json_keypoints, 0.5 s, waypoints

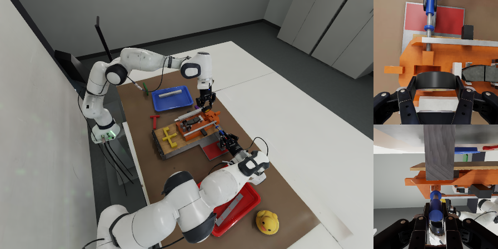R 689 -122 136, -5 100 1, -100 -5 1, 21. L 664 50 210, -2 -34 -94, -99 -9 6, 62. Camera 245 -528 951, 26 55 -79, 90 -43 0
{"right": {"points": [695.4, -242.1, 134.9, 709.5, -121.2, 135.7, 668.9, -123.3, 136.3]}, "left": {"points": [666.8, 90.0, 323.3, 623.3, 45.8, 212.7, 704.8, 53.5, 208.0]}}

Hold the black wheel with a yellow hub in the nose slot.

{"right": {"points": [695.0, -241.6, 134.6, 699.9, -121.3, 135.8, 679.0, -122.3, 136.1]}, "left": {"points": [678.3, 76.9, 313.0, 660.0, 33.3, 200.7, 702.0, 35.7, 200.8]}}
